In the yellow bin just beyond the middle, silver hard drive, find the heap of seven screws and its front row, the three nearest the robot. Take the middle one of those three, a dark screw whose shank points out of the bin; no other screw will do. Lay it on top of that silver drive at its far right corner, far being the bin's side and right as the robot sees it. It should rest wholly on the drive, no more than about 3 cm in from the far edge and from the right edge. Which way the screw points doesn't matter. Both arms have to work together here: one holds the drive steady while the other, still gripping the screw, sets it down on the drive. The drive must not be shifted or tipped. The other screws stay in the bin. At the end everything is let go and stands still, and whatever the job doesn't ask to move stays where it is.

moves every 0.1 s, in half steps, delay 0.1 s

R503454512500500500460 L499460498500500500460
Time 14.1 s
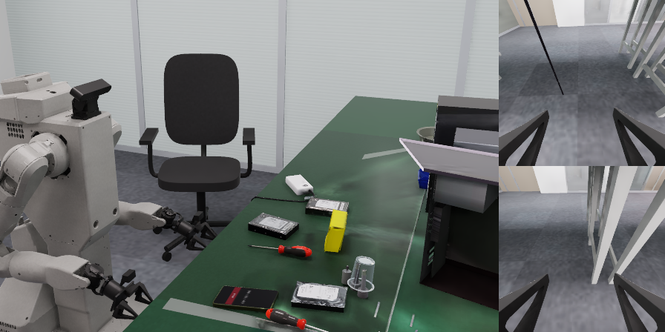C520 R417771638586537465463500407089e272759702 L463772755587538469465503406089e313759806 E500531

R505412524500500500460 L496418495500500500460
R513380532499500496460 L499386492499500496460
R514380531499500496460 L499386492499500496460
R512384530502498499472 L497392493499500498462
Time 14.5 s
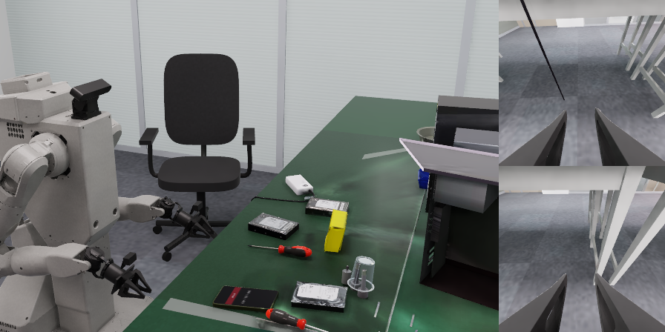C520 R418755643586538466463501407030e275760702 L463758754586539468464503407031e315760806 E500531

R511384528505496502488e554522479 L498394494499500498478e536514499
R512380525507496501500e572526471 L498392494500510500500e561516523
R510386526506496504500 L498390494501520502500
R512422513504498499500 L502426499502514499500
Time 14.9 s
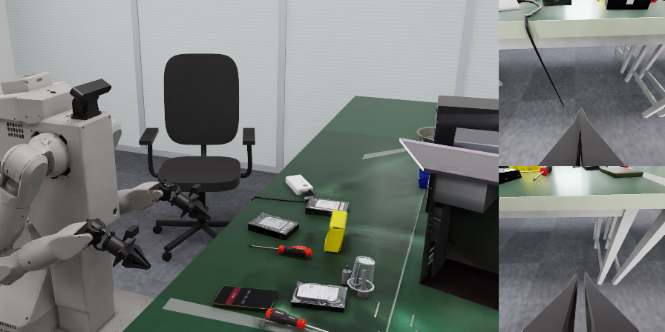C520 R421730649587540470465505406010e284764695 L461737752583542462458501409000e325762809 E500531

R514420520504494505500e523478202 L503426497504514499500
R521390530506492509500e578464172 L496422489502520506500
R543360543506490510500e625444198 L500392483507530508500e717386773
R561344545507484506500e648424241 L506360478510538509500e748340776
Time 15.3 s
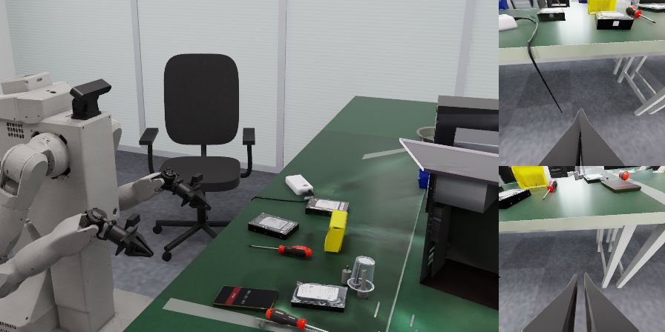C520 R424723652587540473466510406009e289763673 L463730752581540458454501411000e337760821 E500531

R526408526501492513500e582418284 L499410486509524505500e688340756
R535408527500492515500e593428351 L501400480511530506500e696326736
R564418526502490510500e614430396 L510398466513536510500e715316709
R557434518503496512500e585432449 L510414470513532510500e687302694
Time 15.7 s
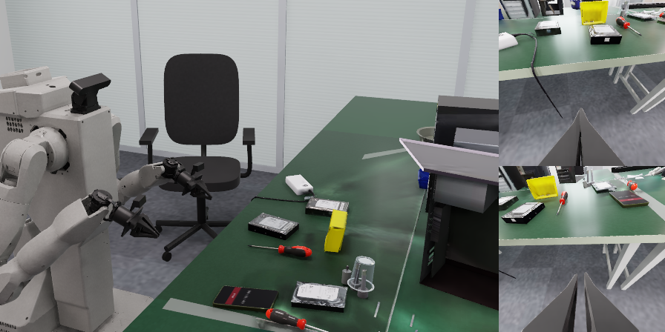C520 R429709657587544479471511405009e301754653 L463717750577541452447501415000e351748838 E500531

R579432516504494505500e597434474 L522402457513536510500e705296668
R556450510503498507500 L519430467513530510500e673296657
R553458503504500505500 L529440458513530510500e674298633
R558472509505500507500 L539448452513530510500e675306609
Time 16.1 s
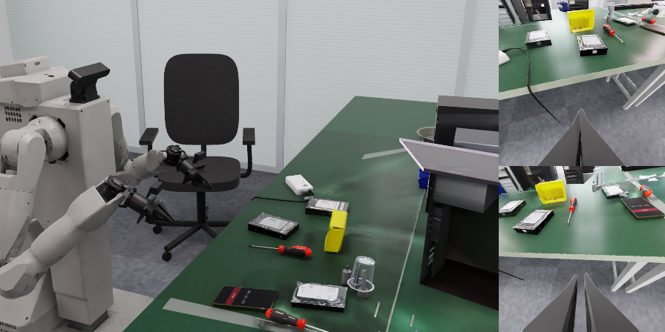C520 R441701659586547482473512404009e315745648 L465705746571543445438501422000e366730852 E500531

R573472510506498504500 L547452445511532511500e681332583
R551470503 L544464459509524507500e658360568
R550480502503498501500 L553468455509522505500e653386544
R562492505503498503500 L555466450509522505500e646404519
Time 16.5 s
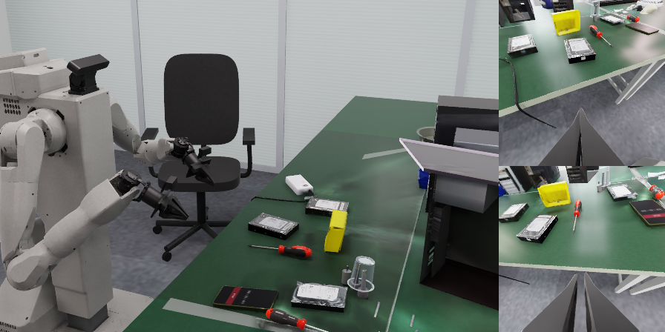C520 R451698660586549485474514404009e324739649 L468701739562548438429501429000e382714860 E500531

R572494503506498504500 L558460447508522503500e636418502
R553486503 L550460452505518502500e616426499
R542490503 L548464453503518503500e605430495
R538494504503500503500 L548466457503516501500e595434495
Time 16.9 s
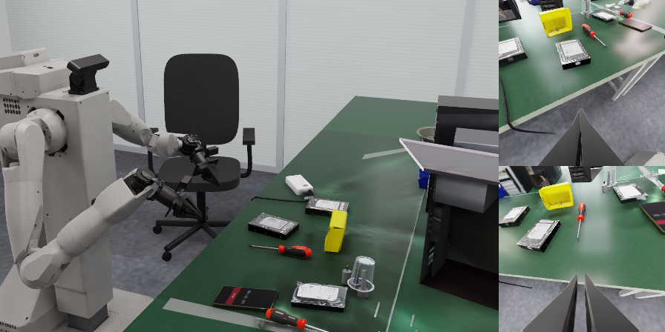C520 R463697661585551487476517404009e335737649 L474699732555552434423500436000e399704861 E500531

R536498505 L545468461502514499500e583440493
R531490503503498501500 L536472466502512499500e571444493
R524492501 L530474473502510499500e559448496
R520494501 L524476480500506500500e545454499
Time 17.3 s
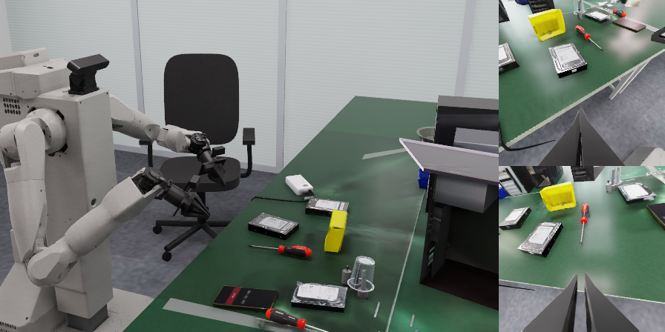C520 R469697662585552489477518404009e340736649 L478697727550553432419500441000e408698860 E500531

R518498502 L518476486499504498500
R519498503503500501500 L513480488
R517496504 L508490488499504498500
R518494502 L505494485e522468502
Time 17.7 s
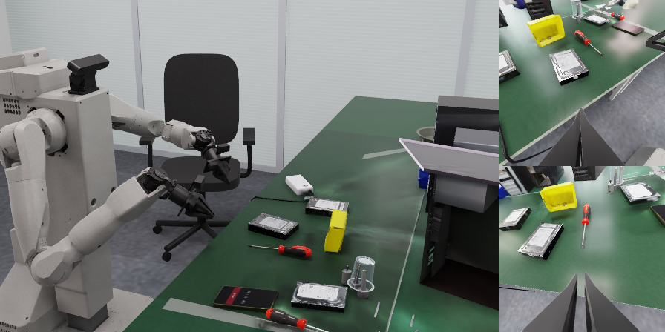C520 R472697662584553490477519405009e343735649 L483694725548553430417500444000e414691860 E500531

R511496500 L499496487e523460508
R504496500 L504482499
L508476503
L499492498
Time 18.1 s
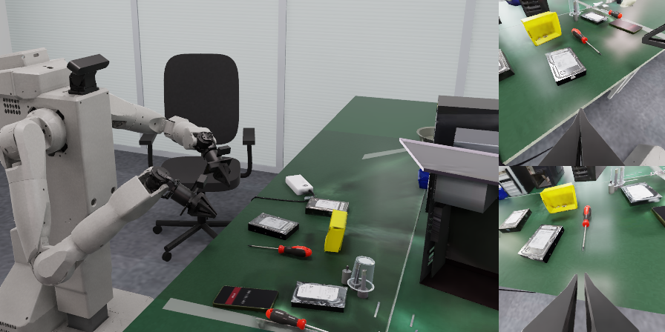C520 R474697662584553490477519405009e345735649 L483694724547553430417500444000e416688861 E500531

L496498495
L493498494
L494496496
L497498499
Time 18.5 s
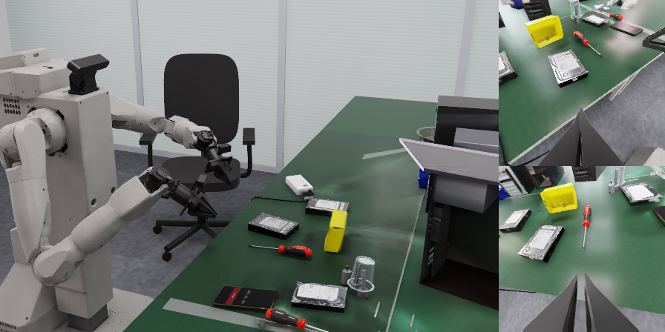C520 R474696662584553490477519405009e345735649 L483694724547553430417500444000e417687861 E500531

hold
L499496498
L499496498
L500496500
L500496500
L500496500
L500496500
L500496500
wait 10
B504503500
B508506500
B512509500
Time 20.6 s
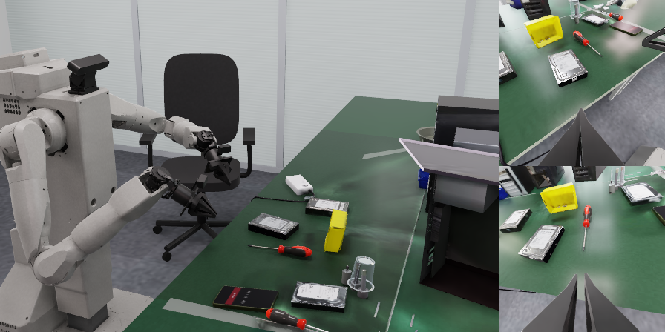C520 R474697662584553490477519405009e346735650 L483694724547553430417500444000e417688861 E500531

B514511500
B515512500
B515513500
L500496500 B515513500
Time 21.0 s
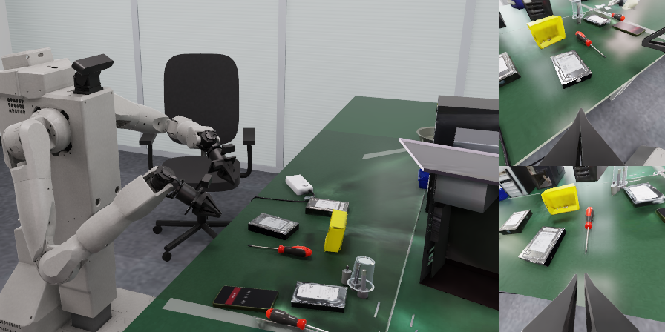C520 R478697663584553490477519405009e350735651 L487694725547553430417500444000e421688862 E500531

B515513500
B516513500
B516512500
B516512500
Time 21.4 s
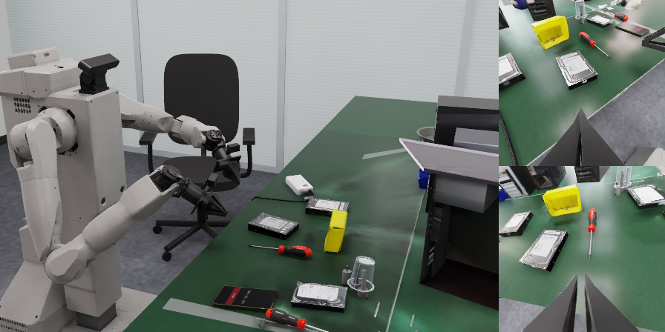C520 R483697665584553490477519405009e354735652 L492694727547553430417500444000e426688864 E500531

B515512500
L500496500 B515512500
B515513500
B515513500
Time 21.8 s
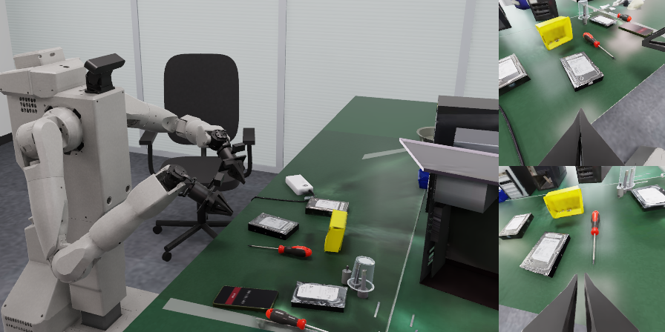C520 R488697666584553490477519405009e359735654 L497694728547553430417500444000e431688865 E500531

B515513500
B516513500
B516512500
B516512500
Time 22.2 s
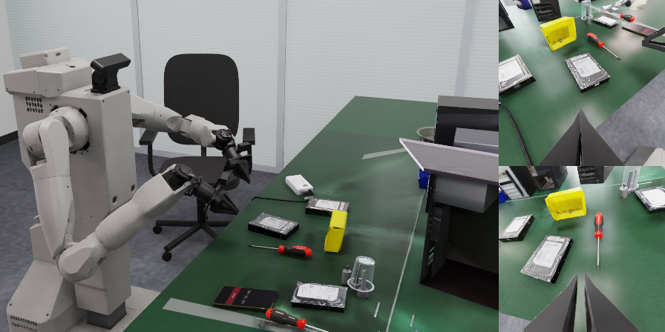C520 R492697668584553490477519405009e364735655 L502694730547553430417500444000e435688867 E500531

B515512500
B515512500
B515513500
B515513500
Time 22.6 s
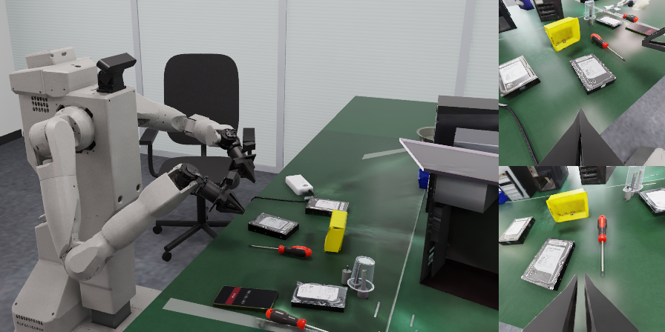C520 R497697669584553490477519405009e368735657 L506694731547553430417500444000e440688868 E500531

B516513500
B516512500
B516512500
B515512500
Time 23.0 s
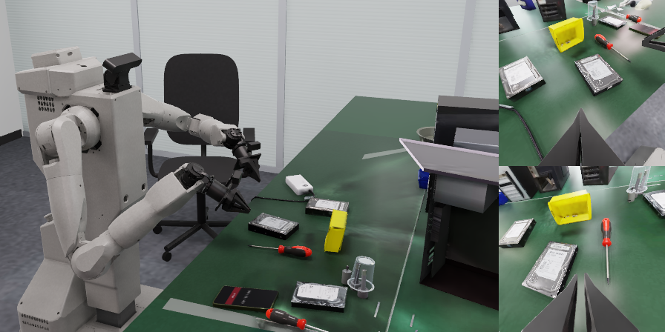C520 R502697671584553490477519405009e373735658 L511694733547553430417500444000e445688869 E500531

B515512500
B515513500
B515513500
B515513500
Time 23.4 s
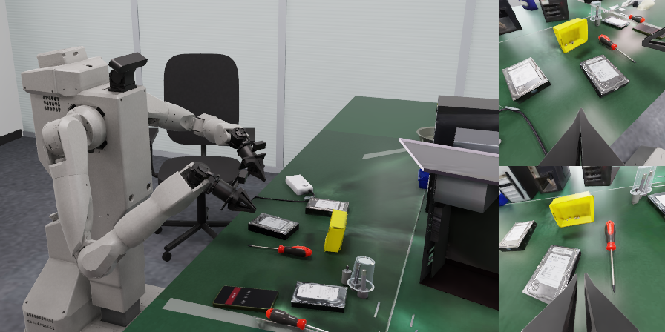C520 R507697672584553490477519405009e378735660 L516694734547553430417500444000e449688871 E500531

B515513500
B512509500
B508506500
B504503500
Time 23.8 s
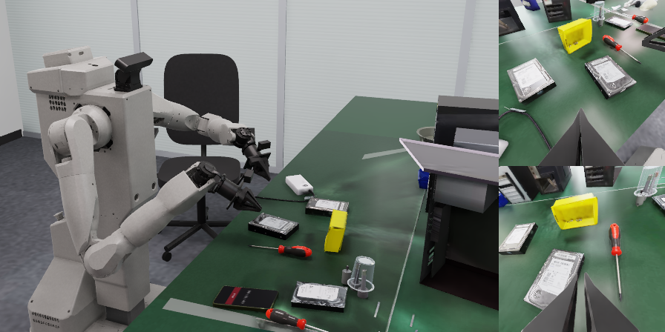C520 R510697674584553490477519405009e381735661 L519694736547553430417500444000e453688872 E500531

hold
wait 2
R528508495
R556518490
R562516484e535460447
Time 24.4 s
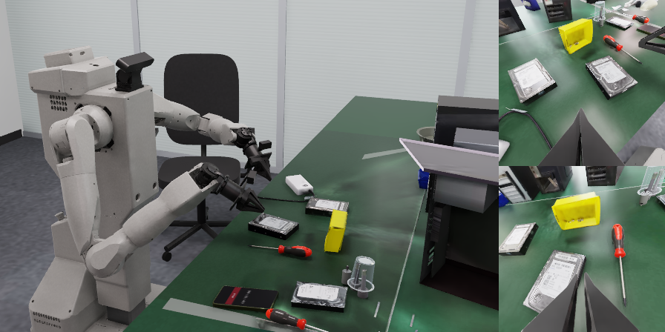C520 R514699674584553491478520405009e383734660 L520694736547553430417500444000e454688872 E500531

R561510480e537454442
R564508472498502501500
R563508468498506501500 L500496500
R563512486e541464477
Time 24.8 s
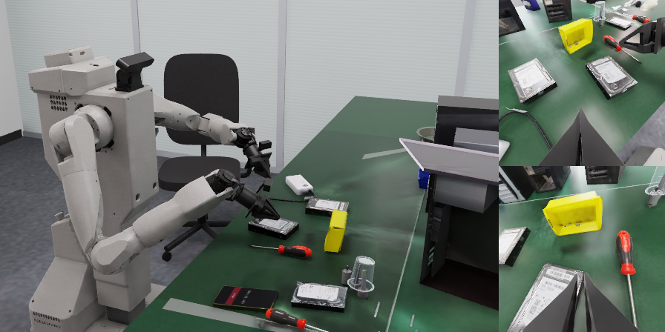C520 R528704669583554489475519405009e391727652 L520694736547553430417500444000e454688872 E500531

R567514495e542462475
R562508482
R563504468497506499500
R568512481
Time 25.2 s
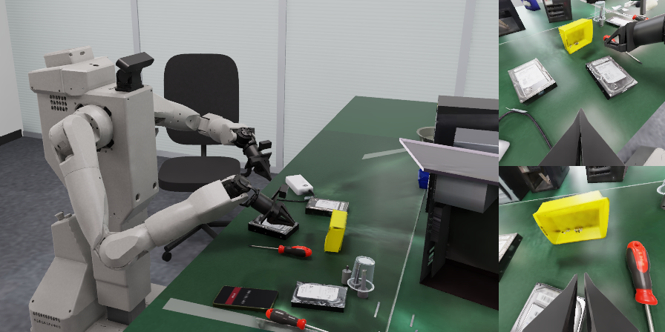C520 R540708667583554489475519405009e399722650 L520694736547553430417500444000e454688872 E500531

R562514494e543468496
R562512493e542466496
R561506486
R554504485
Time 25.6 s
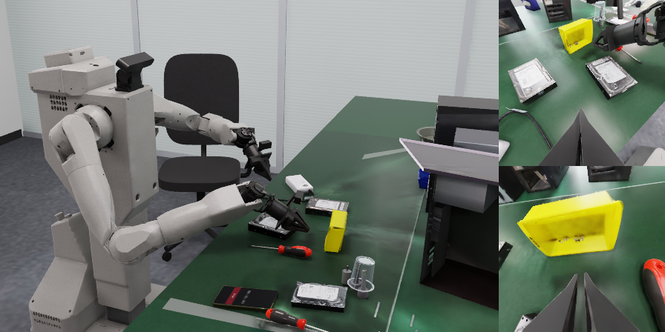C520 R553714667583555490475519405009e406718651 L520694736547553430417500444000e454688872 E500531

R539500495
R531502503
R528504500
R526500496
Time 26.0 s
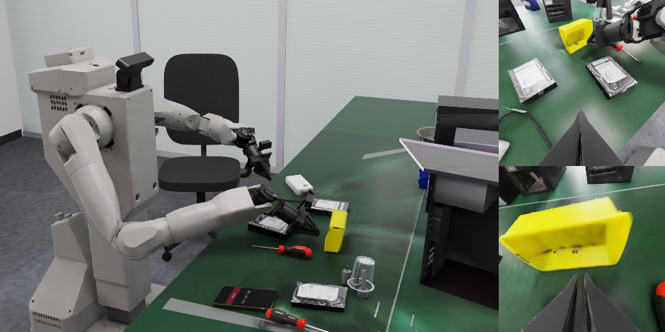C520 R559716666583554489475519405009e411715652 L520694736547553430417500444000e454688872 E500531

R521498498e517478493
R518496502e513480490
R512492497
R511492489
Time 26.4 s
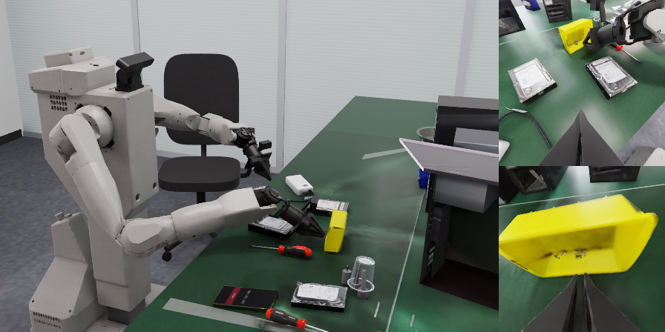C520 R562717667583554489476519405009e414712652 L520694736547553430417500444000e454688872 E500531

R512496493
R514498499
R513496499
R508492503
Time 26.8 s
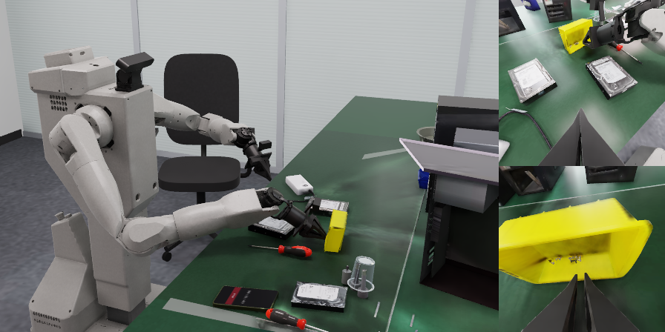C520 R564718665583555489475519405009e415712652 L520694736547553430417500444000e454688872 E500531

R503492501
R502492499
R502492499
R502494499
R502494499
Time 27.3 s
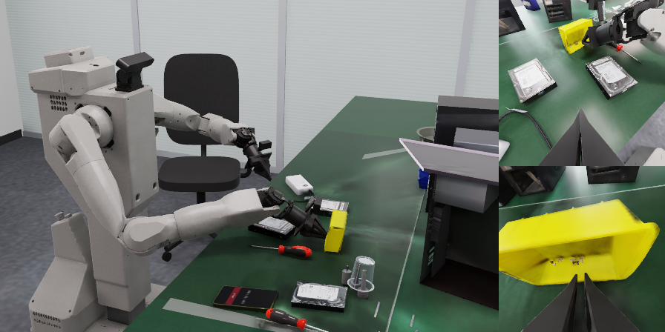C520 R565717666583554489475519405009e415711652 L520694736547553430417500444000e454688872 E500531

R500496500
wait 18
R509504501
R515510500
R516508502
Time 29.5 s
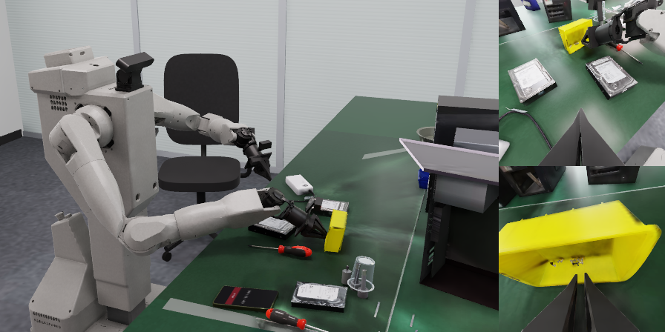C520 R566719666583554489475519405009e416711653 L520694736547553430417500444000e454688872 E500531

R514502503
R514500503
R511500500
R509500501
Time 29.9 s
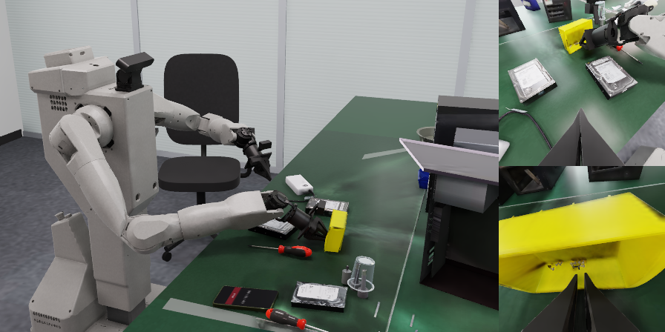C520 R568721666583554489475519405009e418710654 L520694736547553430417500444000e454688872 E500531

R509500501
R509498501
R509498501
R504496500
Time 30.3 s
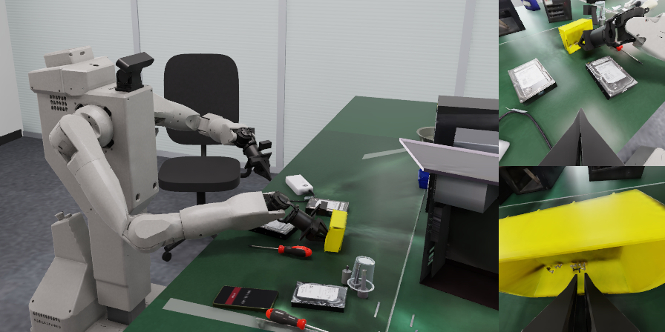C520 R570721666583554489475519405009e419710655 L520694736547553430417500444000e454688872 E500531

R503496501
hold
hold
hold
hold
hold
hold
hold
L500496500
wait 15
R500498500
R503500501
R503502503
R503502503
hold
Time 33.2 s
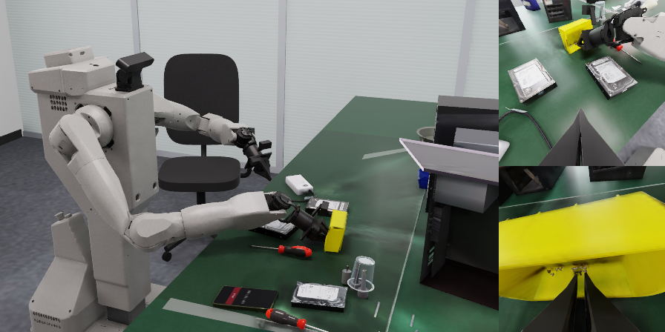C520 R571721666583554489475519405009e420709655 L520694736547553430417500444000e454688872 E500531

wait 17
R500496500
hold
hold
hold
hold
R500496500
R500496500
R504496499
R508496499
R510498498
R510498498
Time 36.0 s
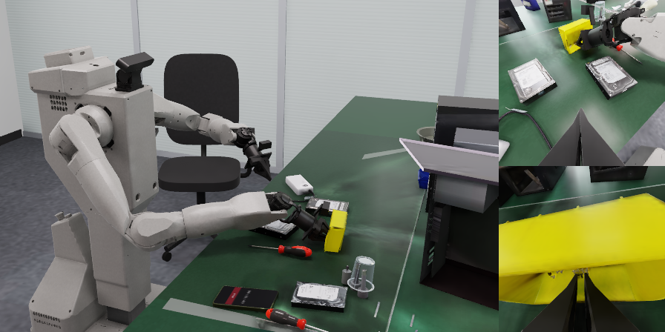C520 R572721666584554489475520405009e421709656 L520694736547553430417500444000e454688872 E500531

R509496496
R509496496
R505498496
R501498497
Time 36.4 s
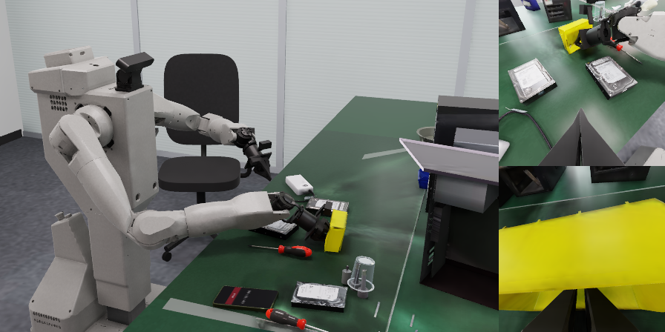C520 R574721666584554489475520405009e422708656 L520694736547553430417500444000e454688872 E500531

R501496497
R501496497
R501496497
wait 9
R500496500
hold
hold
hold
hold
hold
hold
hold
hold
R500496500
hold
R500496500500500500495
R500496500500500500495
R499496498
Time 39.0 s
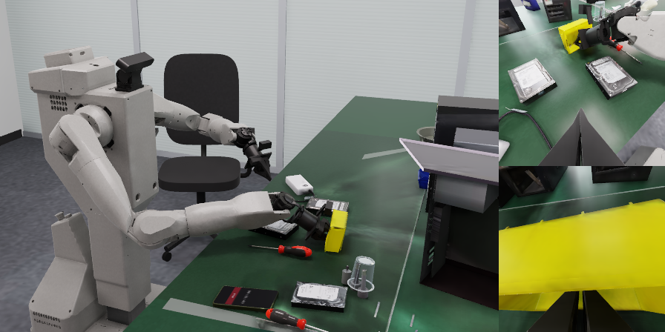C520 R574721667584554489475520405004e422707657 L520694736547553430417500444000e454688872 E500531

hold
R500496500
hold
hold
hold
R500496500
hold
R500496500
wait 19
R498488501 L496506478505512502500
R496480501 L492514454508524503500
R483474507 L494512442508526503500
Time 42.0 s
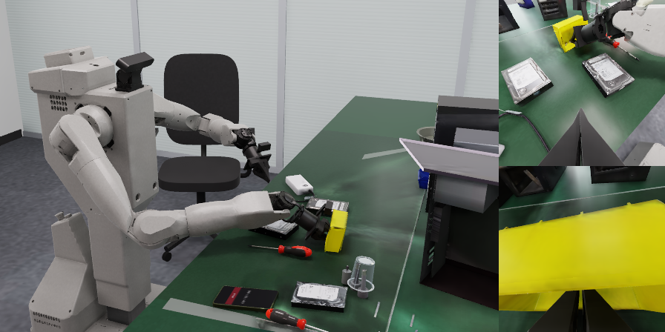C520 R574720666583554488475519405004e422708656 L518698732540557428412500452000e456688870 E500531

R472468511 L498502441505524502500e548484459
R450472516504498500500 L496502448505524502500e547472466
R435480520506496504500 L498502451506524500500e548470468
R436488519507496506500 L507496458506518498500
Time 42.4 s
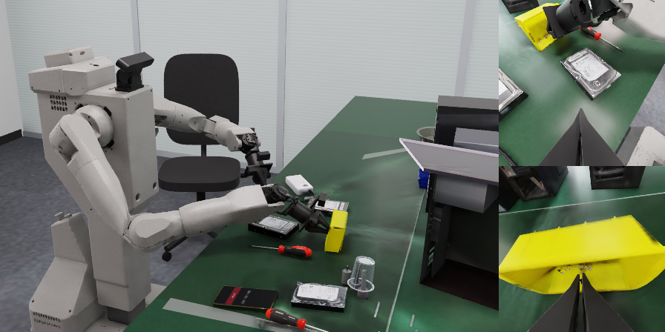C520 R565714669583554490475520405004e417711654 L515702722526561425406500467000e463688863 E500531

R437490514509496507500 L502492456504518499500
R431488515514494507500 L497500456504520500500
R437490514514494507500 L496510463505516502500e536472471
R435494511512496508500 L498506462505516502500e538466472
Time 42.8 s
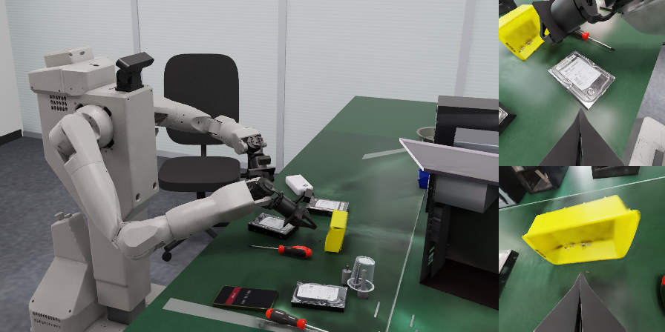C520 R552711670581559496476526407000e409715651 L514705714516564425402500479000e470686856 E500531

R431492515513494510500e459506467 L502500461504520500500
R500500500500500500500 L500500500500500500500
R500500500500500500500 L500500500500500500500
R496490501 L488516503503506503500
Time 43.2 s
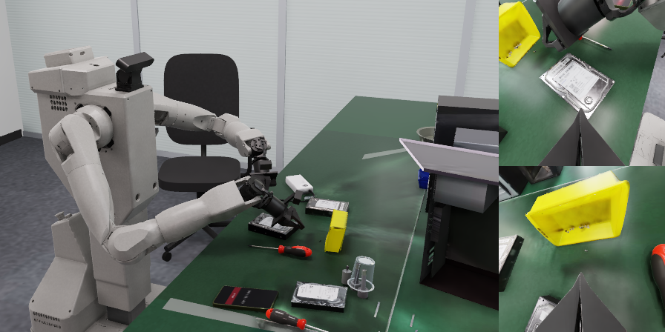C520 R546713670578562498475528407000e405717648 L514704710511565425401500485000e474683853 E500531

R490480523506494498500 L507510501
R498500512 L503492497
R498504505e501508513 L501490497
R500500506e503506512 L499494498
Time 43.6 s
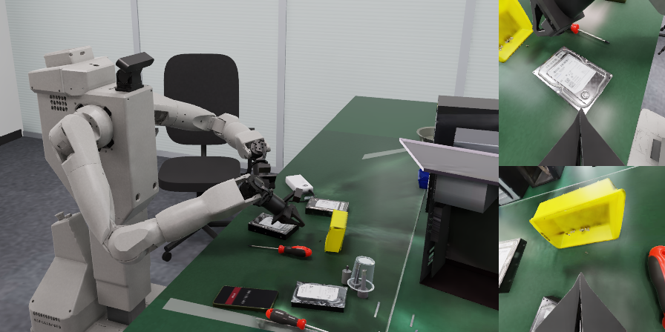C520 R546710671579562500476530408000e405717648 L514708711510566426401500487000e473683854 E500531

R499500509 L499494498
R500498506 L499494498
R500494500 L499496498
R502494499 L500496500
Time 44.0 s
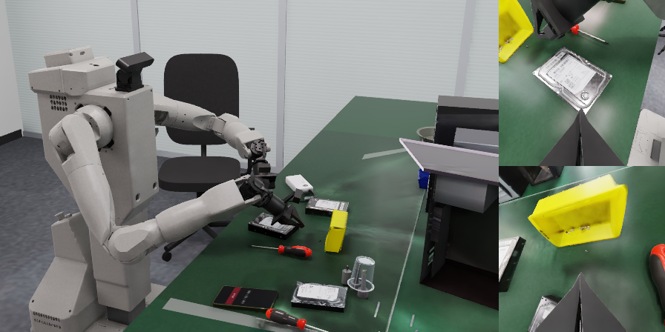C520 R545711672578562500476530408000e405717649 L514708711510566426401499487000e473683854 E500531

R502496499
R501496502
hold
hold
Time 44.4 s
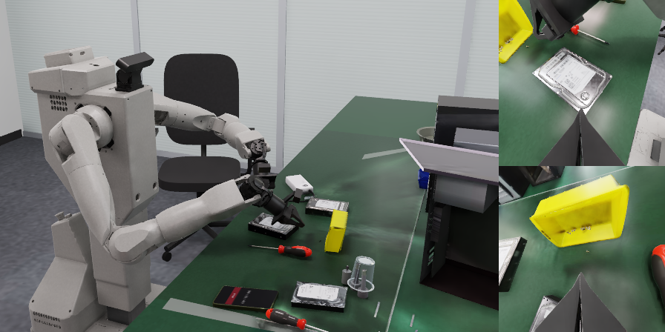C520 R546711672579562501477531408000e405716647 L514708711510566426401499487000e473683853 E500531

R505500496496486501510 L500498496
R510502494494470502510 L501500491500502500500
R513502478490466502507e503428415 L501500487
R516492465489470500500e506414407 L501500487500504500500e516476491
R519484460488468498500 L501504487e517470493
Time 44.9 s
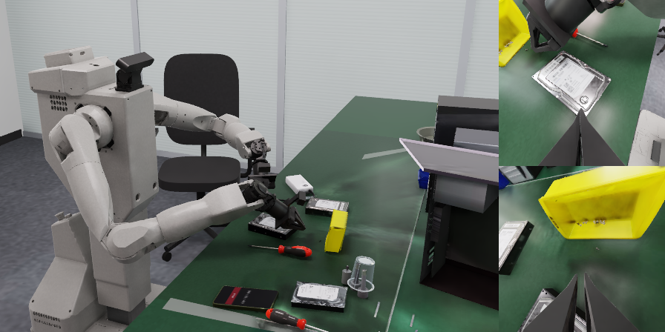C520 R547715675574564519501528404009e406709639 L513708709508567426401499489000e475683852 E500531

R519484460488468498500 L508494488500502500500
R517488467489468500500 L515486490499502496500
R515494479492468501500e522406446 L508496488
R520494479491468499500e526402453 L499502487500504500500
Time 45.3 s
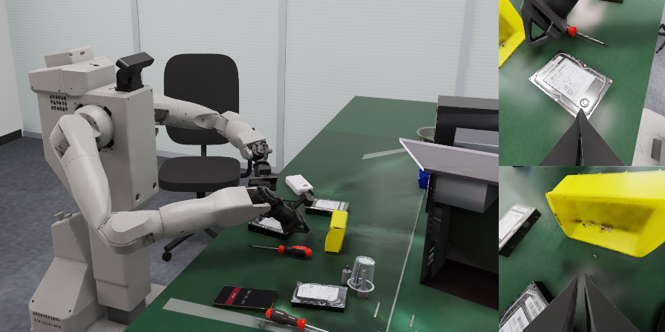C520 R549716672568566533523523406009e408695628 L514708707508566426401500490000e477679850 E500531

R522486474490464497500e532402461 L499506487e514476492
R525482466488462496500e537406474 L502506488e515472494
R526480468488462496500e540414488 L508492488499502498500
R526480474490462496500 L513488488
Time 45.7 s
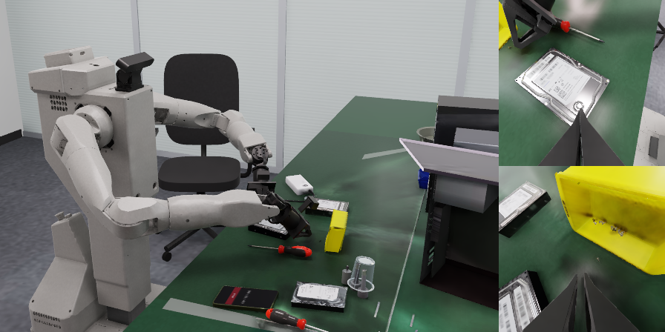C520 R551718671558568545544520413009e413683624 L513711705504568426400498492000e479678849 E500531

R527484481490466497500 L504500490499504498500
R519484494495480498500 L499502492
R517488500497488497500 L500506494e509482494
R513494501497484497500 L501506493e511478496
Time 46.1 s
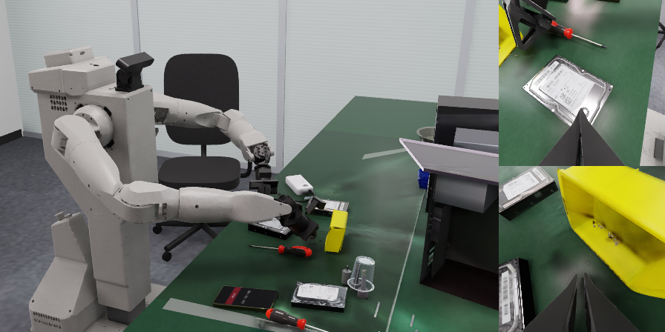C520 R554716669549569554562516423009e421673625 L513711703504567426400499494000e480676847 E500531

R510504494496488500500 L506498493
R511500496 L510490494
R513496499 L505500491
R509496501 L501504493
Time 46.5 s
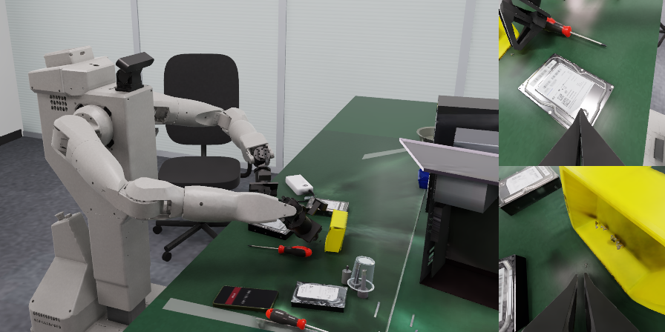C520 R556719667545570555566515426009e423672627 L514711702504567426400499494000e481675847 E500531

R506496500 L501502497
R502494499
R501494497
R502494499
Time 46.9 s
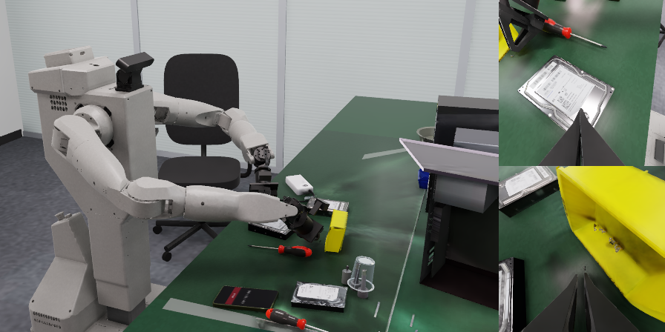C520 R557719668546570555566515426009e424672628 L514711701504567426400500494000e481675846 E500531

R501494497
R500494500
R500496500
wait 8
R500496500
hold
hold
hold
hold
R500496500
hold
L499496498
hold
R503502501
R506506504
R506506504
R505508507
R506510504
R505510502
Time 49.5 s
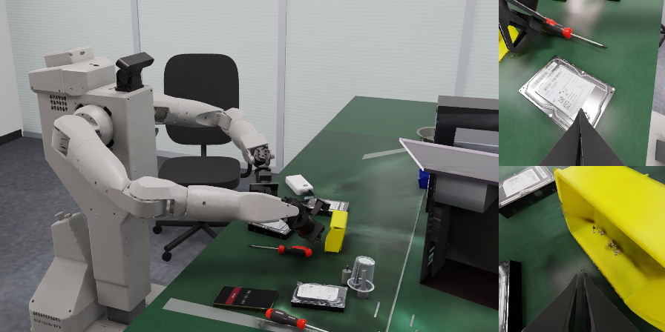C520 R558720668546570555566514426009e425672629 L514712701504567426400500494000e481675846 E500531

R503508503
R501504504
R501504502
R498504501
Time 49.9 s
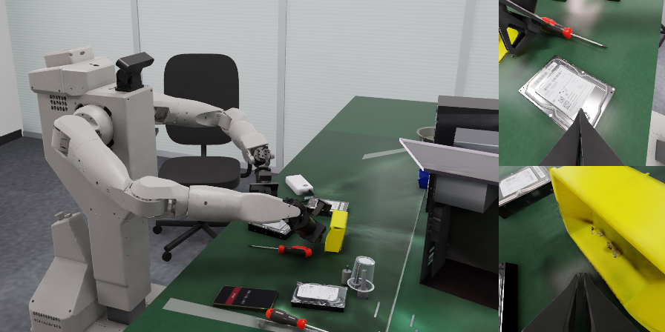C520 R559720668546570555566514426009e426672630 L514712701504567426400500494000e481675846 E500531

hold
hold
hold
hold
hold
